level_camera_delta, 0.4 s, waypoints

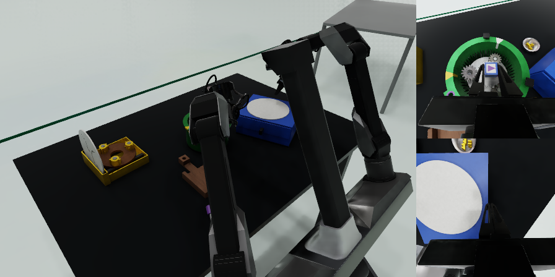R 290 569 1118, -37 91 20, 45 -1 89, 0. L 3 578 936, -36 55 76, 91 3 41, 24. Camera 694, 0 59 81, 100 0 0

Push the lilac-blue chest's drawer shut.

R500500500499500500500 L492494501502499501476
